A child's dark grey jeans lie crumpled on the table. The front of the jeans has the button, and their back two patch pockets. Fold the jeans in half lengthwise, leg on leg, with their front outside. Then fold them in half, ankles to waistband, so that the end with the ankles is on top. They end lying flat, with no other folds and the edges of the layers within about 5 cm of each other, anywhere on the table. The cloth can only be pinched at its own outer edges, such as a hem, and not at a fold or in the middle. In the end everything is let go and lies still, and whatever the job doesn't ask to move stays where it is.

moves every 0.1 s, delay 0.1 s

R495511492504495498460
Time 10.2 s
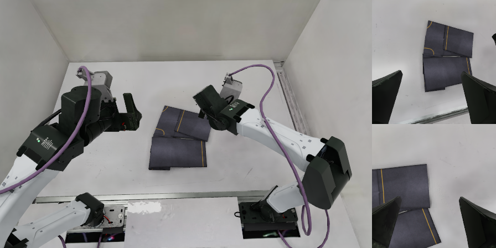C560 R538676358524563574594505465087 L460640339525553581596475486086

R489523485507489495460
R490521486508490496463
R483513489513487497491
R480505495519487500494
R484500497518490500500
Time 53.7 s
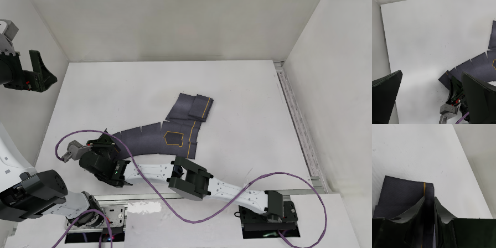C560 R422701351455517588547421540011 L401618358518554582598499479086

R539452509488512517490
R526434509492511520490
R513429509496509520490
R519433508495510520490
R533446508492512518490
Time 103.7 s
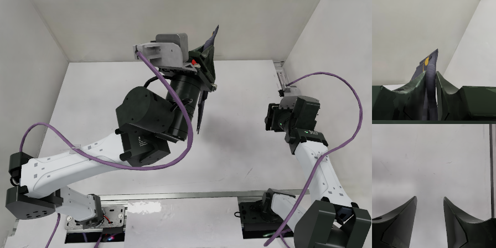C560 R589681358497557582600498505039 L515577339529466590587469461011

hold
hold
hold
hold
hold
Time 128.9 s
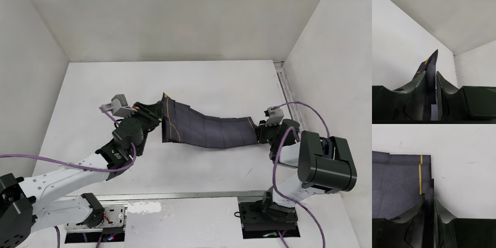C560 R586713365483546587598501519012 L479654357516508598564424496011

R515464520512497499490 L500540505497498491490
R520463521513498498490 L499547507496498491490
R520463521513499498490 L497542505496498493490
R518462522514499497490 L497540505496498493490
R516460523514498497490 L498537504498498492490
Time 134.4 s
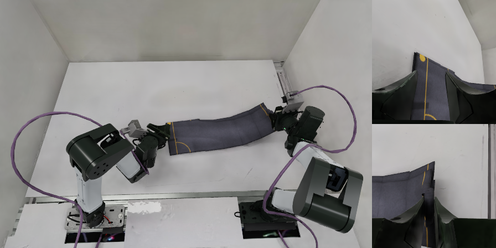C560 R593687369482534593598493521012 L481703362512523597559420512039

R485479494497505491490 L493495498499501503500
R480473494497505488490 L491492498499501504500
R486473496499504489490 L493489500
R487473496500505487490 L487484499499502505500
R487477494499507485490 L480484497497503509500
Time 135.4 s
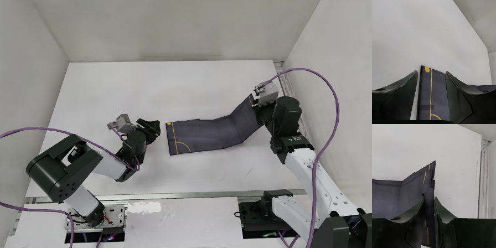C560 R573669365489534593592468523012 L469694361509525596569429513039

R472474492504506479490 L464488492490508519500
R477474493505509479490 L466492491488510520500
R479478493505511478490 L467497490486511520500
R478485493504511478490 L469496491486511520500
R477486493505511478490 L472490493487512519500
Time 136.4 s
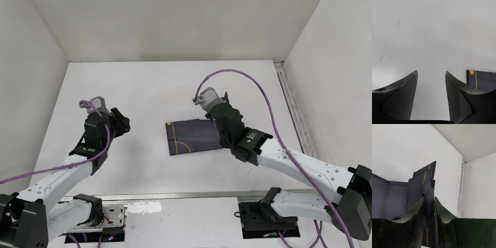C560 R543660360499530595571433522012 L442684360504544590591462515039

R475490495506506487490 L479479497495508510500
R479493495507507488490 L482479496495509511500
R479494495508508488490 L481480494493510512500
R469496494508507486490 L473477495492510514500
R473497494506505489490 L478478497495507511500
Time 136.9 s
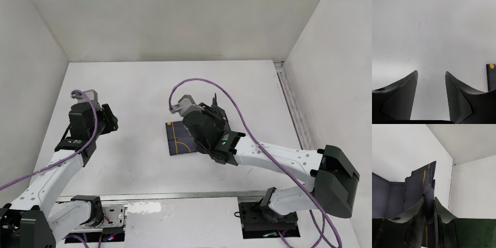C560 R529662357506525597556419518012 L430679359501554584597479512039

R477501494506506489490 L480480496494508511500
R478502495507507490490 L480483494493509512500
R469506493508506489490 L473479495492509513500
R476506493506505490490 L477481497494507510500
R480509493506505491490 L491488497496507506500
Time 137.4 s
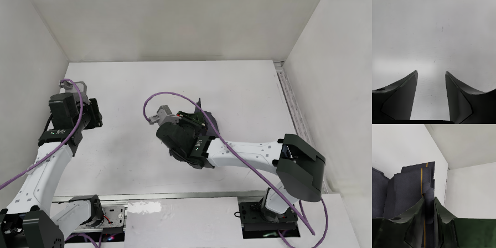C560 R517666355509522597546412516012 L420673358495558581599494510039

R481509494507506493490 L503496497497507502500
R474514494507506493490 L506497498498505500500
R479512494506505494490 L506494500499504499500
R481515493505505494490 L505493500500503498500
R482515493506506496490 L505493501501503498500
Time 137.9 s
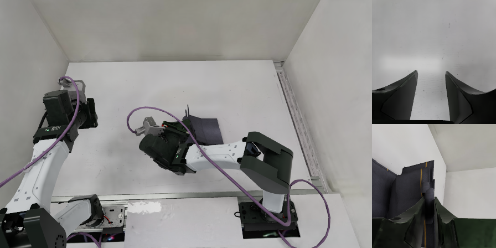C560 R506676353510519598535407514012 L417672357495562579600501506039

R477518493506506496490 L503493502
R477526492506505495490 L501496501
R483527491505505495490 L500496501
R488522493505505496490 L499498501
R492511494505505498490 L499498500
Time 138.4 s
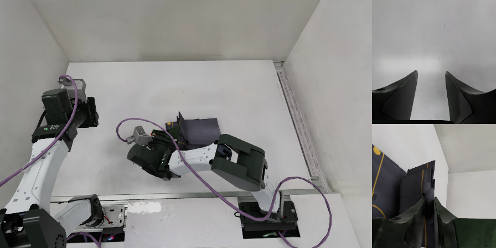C560 R496687352512517598531406513012 L418670358498561579600499503039

R495506495505505499490
R497505494505505498490
R498506495505504497490
R499507494504504496490
R500506494504504496490
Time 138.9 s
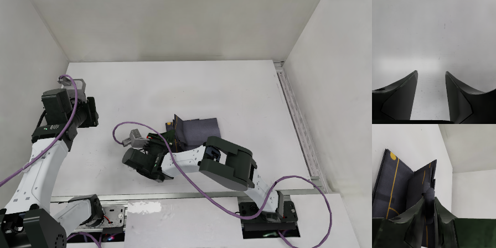C560 R492692351512516598533406512012 L418670358498561579600499503039

R499504495505504497490
R500503495505504497490
R501503495505504497490
R501501495505504497490
R501498495505504497490
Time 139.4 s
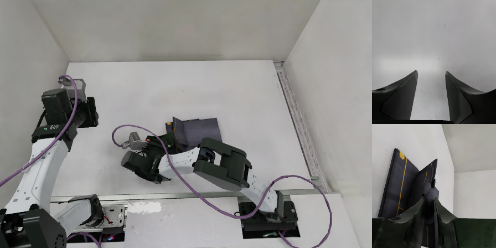C560 R490697351513516598532406512012 L418670358498561579600500503039

R504496495504503496490
R505496496504503496490
R505496496504503496490
R505496496504503496490
R505496496504503496490
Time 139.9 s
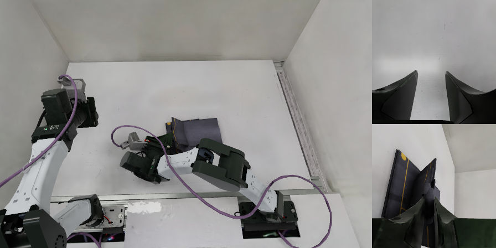C560 R490697351513516598533406511012 L418670358498561579600500503039

R504497497503503497490
R503498499502502498490
R501498500
hold
hold
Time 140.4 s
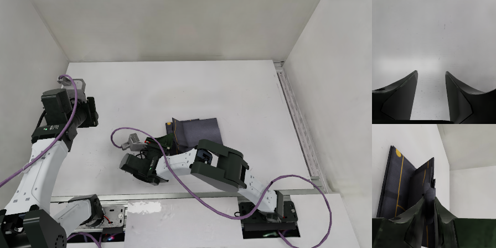C560 R491696349516512598529405507012 L418670358498561579600500503039

hold
hold
R498501501499500502529
R496501500499500503529
R492505499498500507525
R489510498497501511500
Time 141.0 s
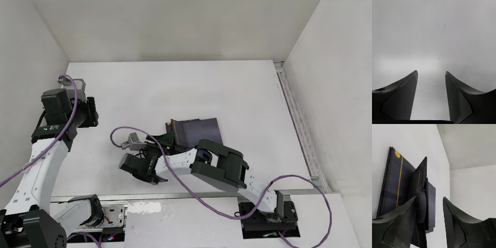C560 R490695350516512598532405506039 L418670358498561579600500503039

R485515495495501516500
R481518493492501520500
R478513486490500523500
R476507481488501525500
R483493476486501525500
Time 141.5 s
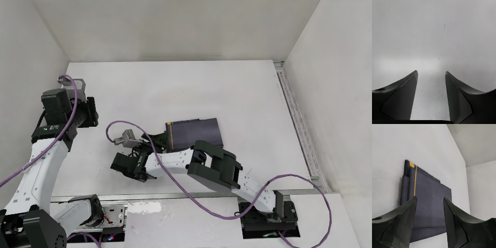C560 R483696349516518597553415507040 L418670358498561579600500503039

R490481472484501524500
R507470471482500522500
R516453472481500523500
R521435473480499527500
R523430473480499528500
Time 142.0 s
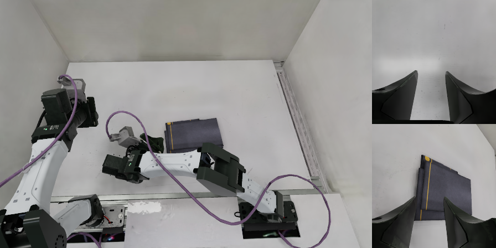C560 R479692341510533594571431516040 L418670358498561579600500503039

R519456478484498518500
R512485484488498508500
R507510488491498499500
R505519491492497496500
R504517492493497496500
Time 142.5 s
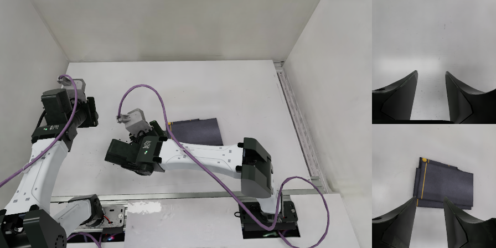C560 R483671336500545589587456522040 L418670358498561579600500503039

R503516493494497497500
R502511495496498498500
R501505497
hold
R499498500
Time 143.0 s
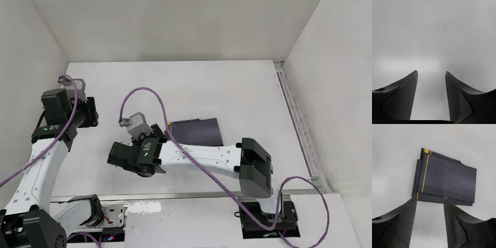C560 R484675334500550587585454526040 L418670358498561579600500503039

R500497500
R500497501
R500497501
R500497501
R499496501
R499496501
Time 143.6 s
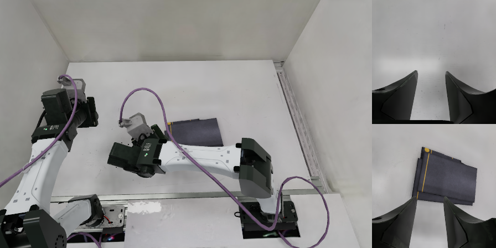C560 R485676334500550586585454527040 L418670358498561579600500503039

R499496501
R499496501
R499496501
R500496501
R500497501
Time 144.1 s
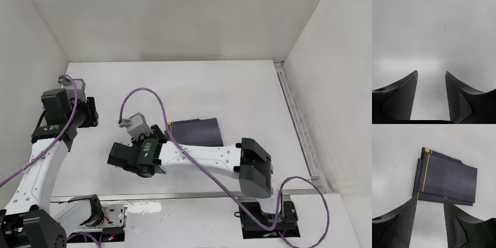C560 R484676334500550586585454527040 L418670358498561579600500503039

R500497501
R500497501
R500497501
R500497500
R500497500
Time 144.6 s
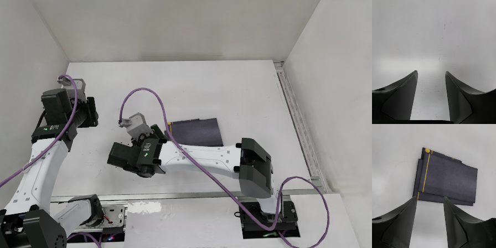C560 R484676334500550587585455527040 L418670358498561579600500503039

R500497500
R500497501
done
